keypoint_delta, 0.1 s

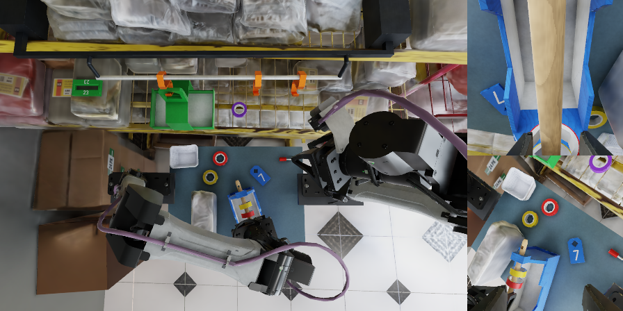R 132 445 60, -55 81 20, 74 37 56, 45. L 36 663 -107, -8 98 18, -95 -2 -32, 27. Camera 775, -2 99 13, 100 2 0

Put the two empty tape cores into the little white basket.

R500500500496499498503502503 L500506506510502499501500496
